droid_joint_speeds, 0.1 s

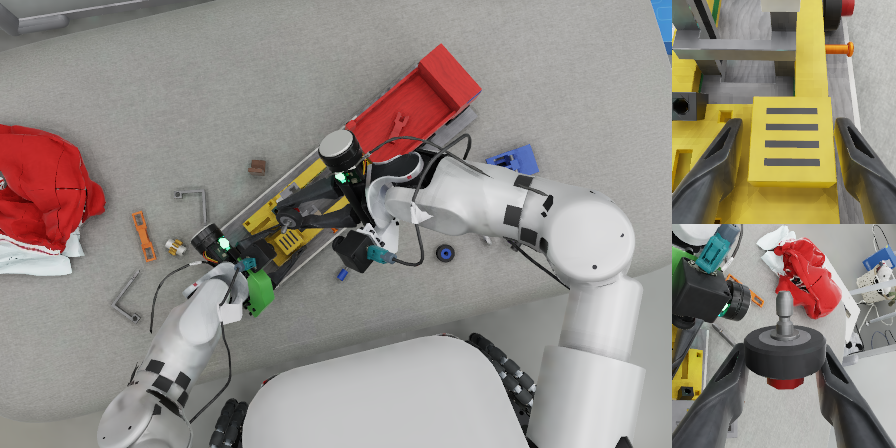R joints -92 -34 102 4 22 17 -22, 293 30 225, 2 91 -41, 65 30 70, 29. L joints -36 30 -61 24 -30 -22 -4, 281 49 43, 41 -79 -46, -88 -47 0, 41. Camera 204 9 1023, 9 -3 -100, -22 -97 1

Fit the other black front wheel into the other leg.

[0.00, 0.00, 0.00, 0.00, 0.00, 0.00, 0.00, 1.00, -0.04, -0.07, -0.01, 0.11, 0.01, -0.01, -0.01, 0.00]
